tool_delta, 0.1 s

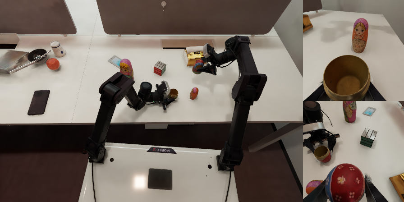R 264 701 637, -82 56 8, 11 2 99, 48. L 135 839 536, 95 22 23, 24 -2 -97, 49. Camera 866, 1 86 51, 100 -1 0

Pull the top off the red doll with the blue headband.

R502500499500500500483 L498494499503499501529
